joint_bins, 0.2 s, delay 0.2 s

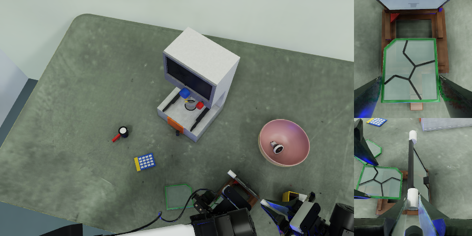R joints -6 76 33 -16 -50 -50, 281 -200 90, 37 73 -58, 86 -50 -7, 12. L joints -65 117 83 -33 -17 -29, 243 -98 47, 38 -21 -90, -52 -85 -3, 68. Camera 159 7 787, 40 10 -91, 24 -97 -1

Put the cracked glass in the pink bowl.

128 128 128 128 128 128 18 126 114 138 116 126 138 76
